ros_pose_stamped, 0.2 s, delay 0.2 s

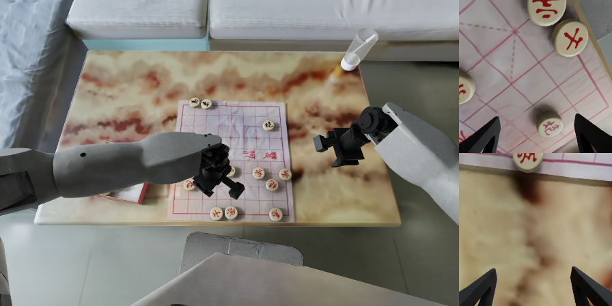R 468 -225 139, -8 13 -99, 97 23 -4, 67. L 327 147 96, -17 6 -98, -86 47 17, 66. Base. Head 8 68. Camera 154 66 822, 37 5 -93, 15 -99 0
right_pose: {position: {x: 0.4682, y: -0.2252, z: 0.1393}, orientation: {x: -0.619, y: -0.782, z: -0.029, w: 0.071}}
right_gripper: {position: 0.0673}
left_pose: {position: {x: 0.3273, y: 0.1471, z: 0.0958}, orientation: {x: 0.509, y: -0.856, z: -0.066, w: 0.057}}
left_gripper: {position: 0.0665}
base: {forward: 0.0000, left: 0.0000, turn_left: 0.000}
head: {pan: 0.139, tilt: 1.192}

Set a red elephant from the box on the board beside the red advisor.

right_pose: {position: {x: 0.4682, y: -0.2252, z: 0.1393}, orientation: {x: -0.618, y: -0.782, z: -0.029, w: 0.071}}
right_gripper: {position: 0.0680}
left_pose: {position: {x: 0.3276, y: 0.1922, z: 0.0969}, orientation: {x: 0.547, y: -0.830, z: -0.086, w: 0.061}}
left_gripper: {position: 0.0677}
base: {forward: 0.0000, left: 0.0001, turn_left: 0.000}
